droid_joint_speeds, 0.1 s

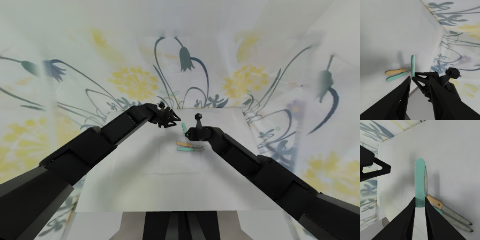R joints -9 23 46 -103 -59 -29 49, 433 -25 98, 25 58 -77, 20 -81 -55, 19. L joints 26 -28 -48 94 109 40 -46, 491 36 149, 5 -78 -63, 26 -60 76, 39. Torso joints 20. Base. Camera 223 23 641, 49 -1 -87, 0 -100 1

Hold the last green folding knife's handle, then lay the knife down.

[0.06, 0.05, -0.11, -0.02, -0.27, 0.26, -0.03, 1.00, 0.08, 0.00, -0.11, -0.17, -0.04, -0.24, -0.20, 0.60, 0.000, 0.000, 0.000, 0.00]
